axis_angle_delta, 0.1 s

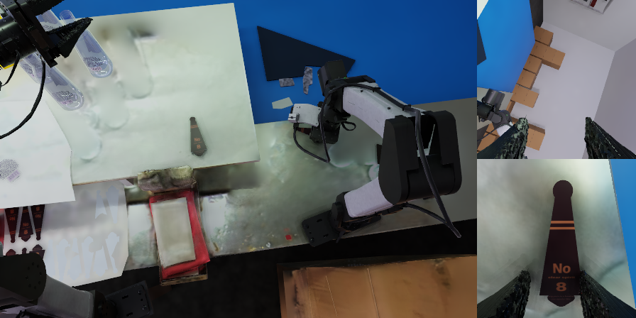R 238 -356 13, 1 1 -100, 82 -57 0, 43. L 464 89 419, 36 -92 -13, 36 2 93, 48. Camera 15 -11 851, 27 -12 -96, -35 -93 2

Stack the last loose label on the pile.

right position: 0.1 -0.2 -0.6; rotation: -0.53 0.85 0.00 1.1; gripper: 3.5
left position: 0.0 0.0 0.0; gripper: 4.9
